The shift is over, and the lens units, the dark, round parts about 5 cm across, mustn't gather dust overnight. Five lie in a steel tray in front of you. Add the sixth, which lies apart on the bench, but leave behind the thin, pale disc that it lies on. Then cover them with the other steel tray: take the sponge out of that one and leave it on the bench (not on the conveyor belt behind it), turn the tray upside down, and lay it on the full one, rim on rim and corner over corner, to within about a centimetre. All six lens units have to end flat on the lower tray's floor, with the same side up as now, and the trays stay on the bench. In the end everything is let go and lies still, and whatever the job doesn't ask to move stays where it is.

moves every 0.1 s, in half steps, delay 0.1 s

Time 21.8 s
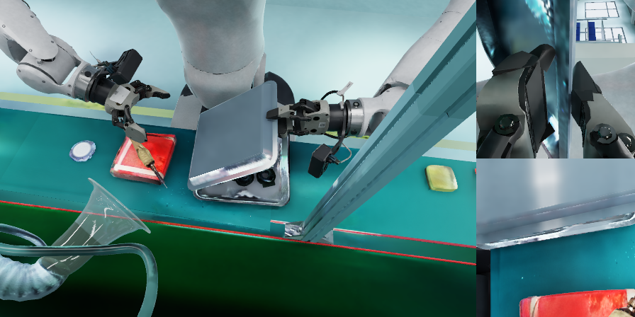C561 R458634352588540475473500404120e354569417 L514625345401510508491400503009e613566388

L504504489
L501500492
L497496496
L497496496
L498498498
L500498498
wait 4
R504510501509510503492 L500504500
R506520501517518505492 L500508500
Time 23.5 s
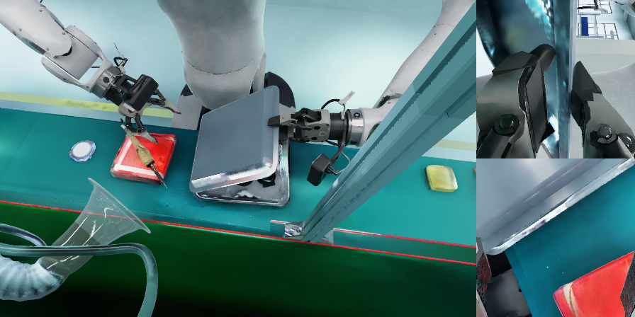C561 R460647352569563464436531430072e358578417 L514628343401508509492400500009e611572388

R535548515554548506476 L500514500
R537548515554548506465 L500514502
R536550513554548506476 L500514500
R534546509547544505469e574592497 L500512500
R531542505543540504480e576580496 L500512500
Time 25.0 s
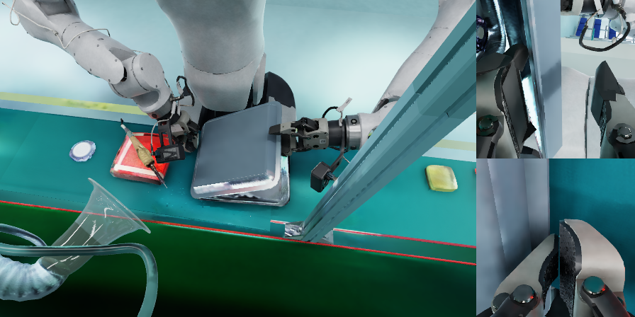C561 R472671356542589482411544508000e384611417 L518640342405529508471404502042e611572389

Re515508520 L515548504497502464518
R503502504 L513552504497502464510
L510554502497502466506
L510556502497502468500
L506552501496500474500
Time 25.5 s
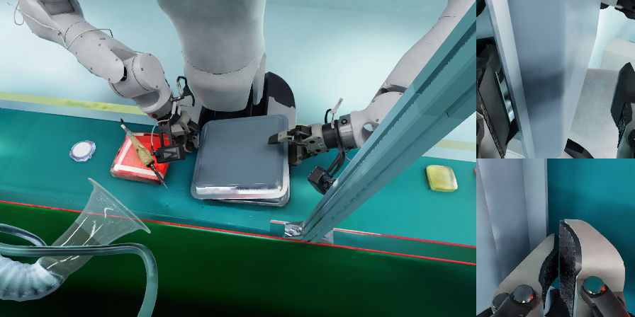C561 R472672356542589483411544508000e386612419 L522655343419558507442419505060e612569387

Re517508520 L504546501497500480500
Re520508523 L502538502498502488500
L502532500
L502518500
L500506502
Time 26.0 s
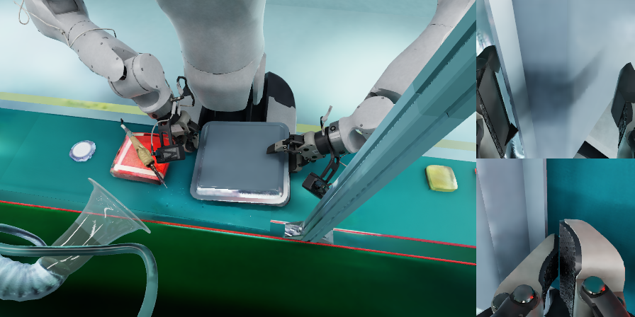C561 R472672356542589483411544508000e388613421 L522663342425565507435424506061e610574388

hold
hold
hold
hold
hold
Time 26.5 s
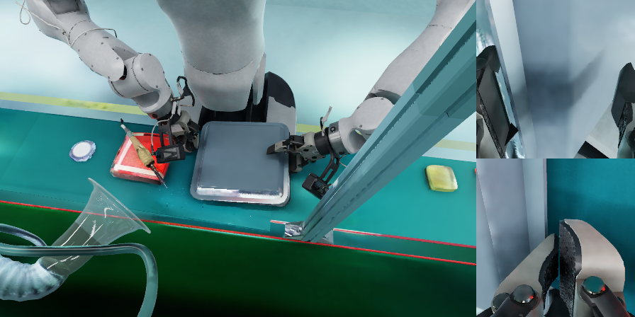C561 R472672356542589483411544508000e388613421 L522664343425566507435424506061e610574388

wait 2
R502500500 L510500498
R504500499 L520502499
R504500499 L530504497
R504500497e516506514 L534504495
Re521508517 L534502495
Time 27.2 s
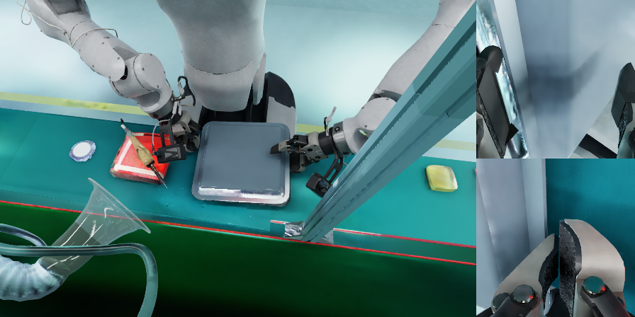C561 R473672356542589483410544507000e389614422 L526664343424565507435424507061e611571387

R504500501 L536500497
R492488503 L548476495502498498509
R482476503 L560454493502498498509
R471458496499500496514e487488520 L558444493499500496527
R465448495500498490514e484484529 L552444496499500496523
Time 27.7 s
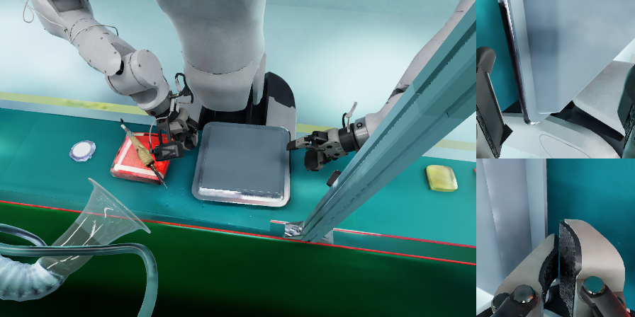C561 R470667357544588484411546507003e389613425 L537655341424565506436424506077e614559385

R463444494502500484531 L538456498500502498523
R461448494504498483522 L530472499501502496511
R463452494502498486530 L516488500502500498506
R464454491502498486520 L508498501
R473464494502500488519 L504502501
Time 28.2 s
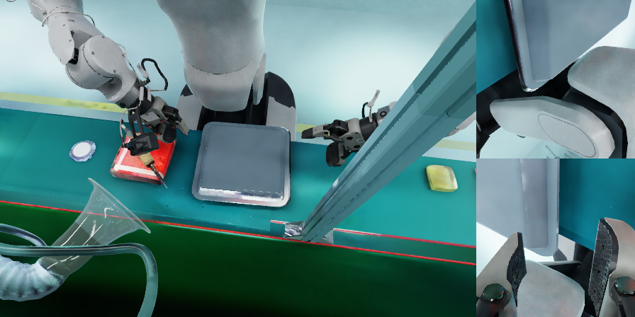C561 R462652355559580487420560507052e384609429 L542648341424565507435424506100e614545380

R477476493501500494510
R488488500500500498506 L504502501
R494496499 L504502501
hold
hold
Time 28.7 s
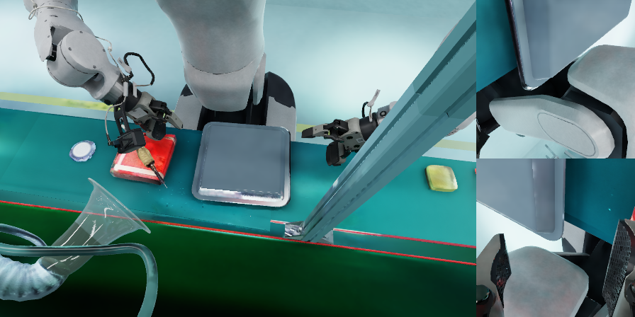C561 R460650355561579488422562507060e383607431 L542649341425565507435424506100e614545380

hold
hold
hold
hold
hold
